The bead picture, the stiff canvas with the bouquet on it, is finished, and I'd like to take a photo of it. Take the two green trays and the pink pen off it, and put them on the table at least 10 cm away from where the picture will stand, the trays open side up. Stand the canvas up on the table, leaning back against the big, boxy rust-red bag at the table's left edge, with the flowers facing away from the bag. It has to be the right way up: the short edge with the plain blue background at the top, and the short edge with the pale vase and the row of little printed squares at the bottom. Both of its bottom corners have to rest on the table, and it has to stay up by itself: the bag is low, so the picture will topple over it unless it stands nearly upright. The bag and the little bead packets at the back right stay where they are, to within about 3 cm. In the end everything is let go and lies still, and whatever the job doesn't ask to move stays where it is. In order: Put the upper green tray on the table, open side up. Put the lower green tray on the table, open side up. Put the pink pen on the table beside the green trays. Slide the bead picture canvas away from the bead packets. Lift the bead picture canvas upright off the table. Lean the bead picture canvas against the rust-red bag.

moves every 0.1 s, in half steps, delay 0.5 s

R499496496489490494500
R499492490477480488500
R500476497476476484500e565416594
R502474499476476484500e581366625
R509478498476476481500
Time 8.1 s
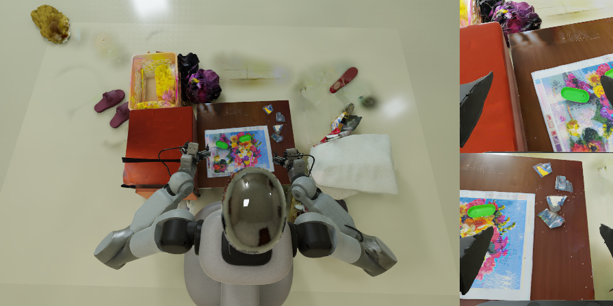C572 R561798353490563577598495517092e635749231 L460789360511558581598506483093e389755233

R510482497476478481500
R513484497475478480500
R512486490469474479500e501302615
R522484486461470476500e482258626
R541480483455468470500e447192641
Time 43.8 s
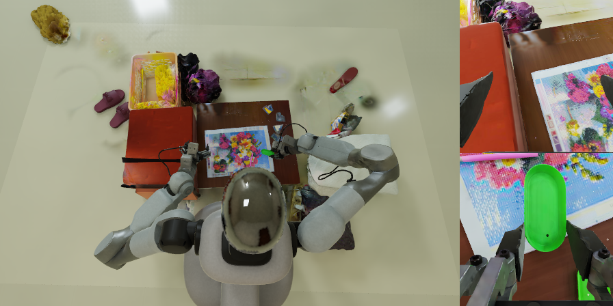C572 R560841355458590511525500597036e631707305 L460789360511558581598506483093e389755233

R543498495500500500500
R553500491501496502500
R564504492
R546520495
R524528500
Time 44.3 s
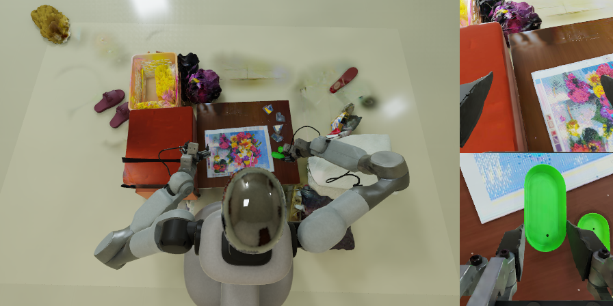C572 R573841352458590510524500597036e636705298 L460789360511558581598506483093e389755233

R517534498
R508518501
R503516503
R498516507
R497518505
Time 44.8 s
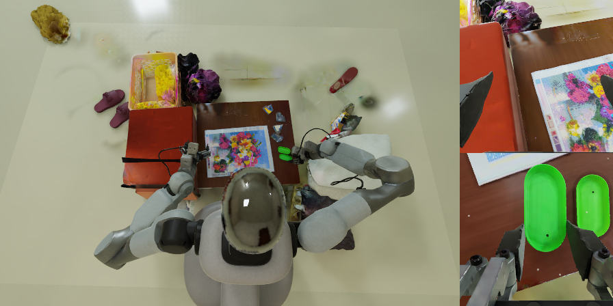C572 R583845349457590510522500598036e638706295 L460789360511558581598506483093e389755233

R498514507
R497512505
R497506505
R495506507
R497508508
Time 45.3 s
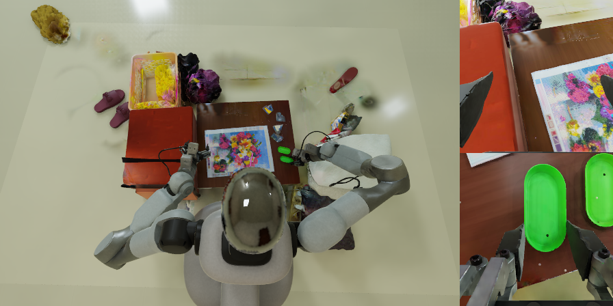C572 R585850349457590509522500598036e637709297 L460789360511558581598506483093e389755233

R495506507
R497502508501500502522
R497498508501500502522
R497498505501500502517
R495496504501502502506
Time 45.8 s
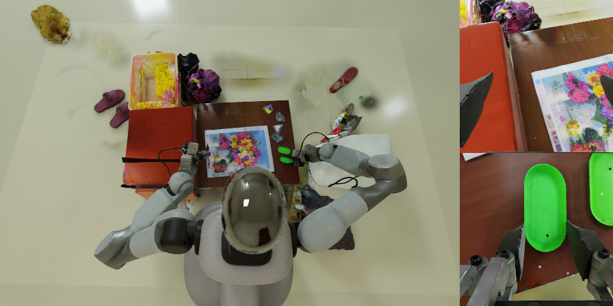C572 R585853348457590509522500598036e636711298 L460789360511558581598506483093e389755233

R495498504
R495498504
R495496504
R495496504
R495496504
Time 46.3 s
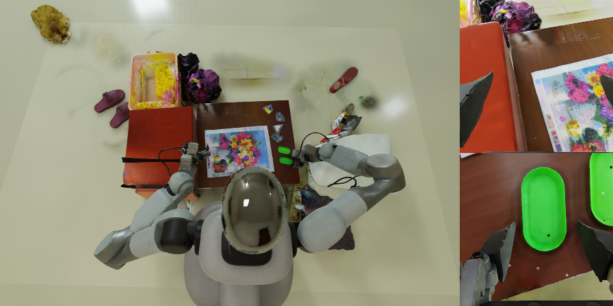C572 R585854349457590509521500598057e635711299 L460789360511558581598506483093e389755233

R495496504
R495496504
R498498504
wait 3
R498464501
R498430501
R484430503502510499500
R469452498500518500500
R450476491500526503496
R444490496501534502500
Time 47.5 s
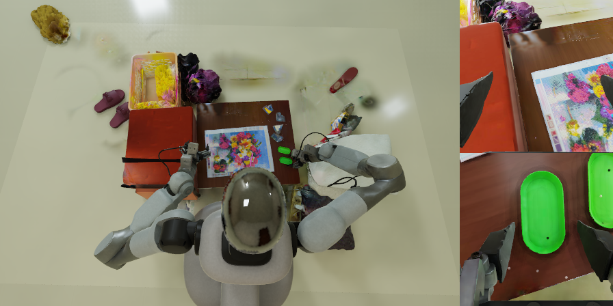C572 R585851349457590510523500597057e636710297 L460789360511558581598506483093e389755233

R437498491498536501494
R434500485497536503500
R437500488500536503494
R439500487500536503500
R437500485498536501495
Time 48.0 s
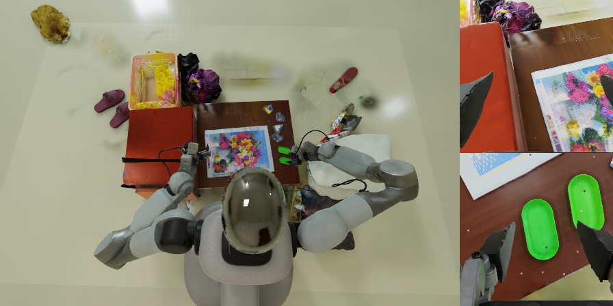C572 R577841351461590520543498590055e640705290 L460789360511558581598506483093e389755233

R433500489498534501500
R433500489498534501495
R436500489500536503500
R433500489500534503494
R433500489498534501495
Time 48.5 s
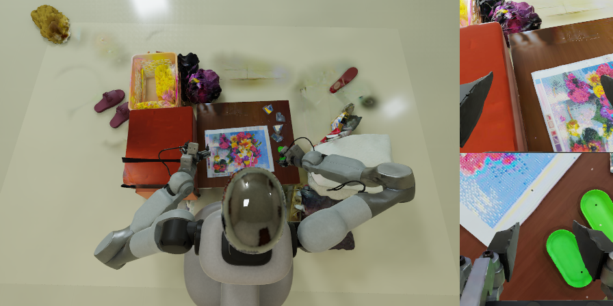C572 R563841351471590533573498569048e639710291 L460789360511558581598506483093e389755233

R434500494500536503494
R435500492500536503500
R438502490498536501495
R434500494501536502500
R441500496501532502494
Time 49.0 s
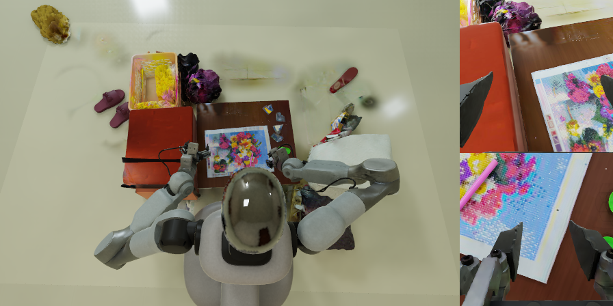C572 R548842351484590541592498540041e633720300 L460789360511558581598506483093e389755233

R452502496498528501500
R465502499500524500500
R477500501501512502500
R480502499500508500500
R484502500500512500500
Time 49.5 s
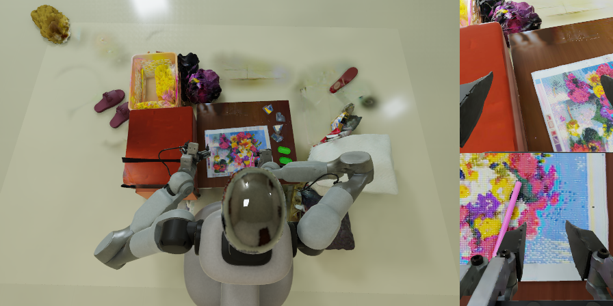C572 R533842351498590544600499507034e620732310 L460789360511558581598506483093e389755233

R477502501501512502500
R484502500500512500500e470500520
R483502499500510500500e468496525
R483498504502510499500
R489500502500508500500
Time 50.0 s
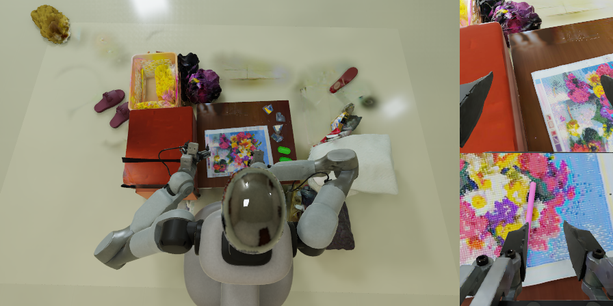C572 R527842352504590544600499492032e611738315 L460789360511558581598506483093e389755233

R491500502
Re492494507
Re494494508
R497498503
hold
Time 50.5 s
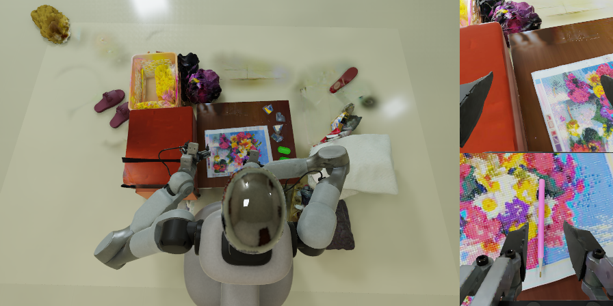C572 R524842352508590544599500483032e605739319 L460789360511558581598506483093e389755233

hold
R500520506
R499536508
R504538507
R502532506e485502507
